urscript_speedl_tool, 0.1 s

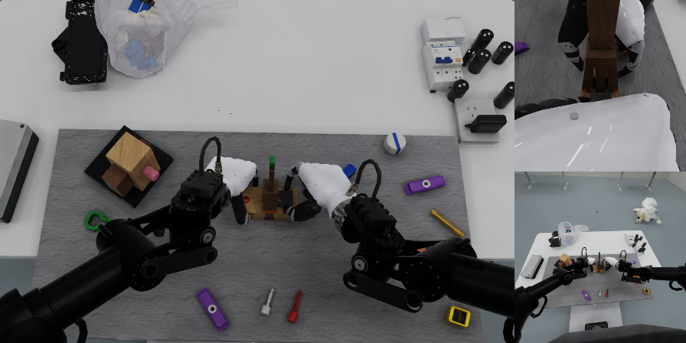R 52 892 293, -78 63 3, 3 -1 100, 26, tips -56 114 185, -63 165 204, -63 120 151, -83 124 141, -103 129 132. L -9 913 295, 46 86 -24, 18 17 97, 52, tips 35 104 188, 38 190 198, 43 127 147, 64 131 139, 85 135 132. Camera 977, 0 93 36, 100 0 0

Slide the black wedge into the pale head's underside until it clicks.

speedl(in_tool([0.032, -0.016, 0.025, 0.00, 0.00, 0.00]), a=5) # right
rq_move(255) # right
set_thumb([0.000, 0.000, 0.000]) # right
set_index([0.000, 0.000, 0.000]) # right
set_middle([0.000, 0.000, 0.000]) # right
set_ring([0.000, 0.000, 0.000]) # right
set_little([0.000, 0.000, 0.000]) # right
speedl(in_tool([-0.035, -0.010, 0.010, 0.01, -0.10, 0.08]), a=5) # left
rq_move(240) # left
set_thumb([0.000, 0.000, 0.000]) # left
set_index([0.000, 0.000, 0.000]) # left
set_middle([0.000, 0.000, 0.000]) # left
set_ring([0.000, 0.000, 0.000]) # left
set_little([0.000, 0.000, 0.000]) # left
